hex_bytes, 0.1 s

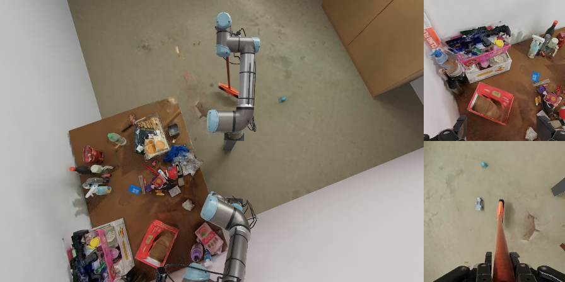R 92 1207 858, 11 97 23, -42 26 -87, 27. L -228 960 -396, -46 89 2, 4 0 100, 88. Camera 2456, 0 98 20, 100 0 0

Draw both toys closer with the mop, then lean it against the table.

8D36AB83A8077F37DBFFD800800800800800800002
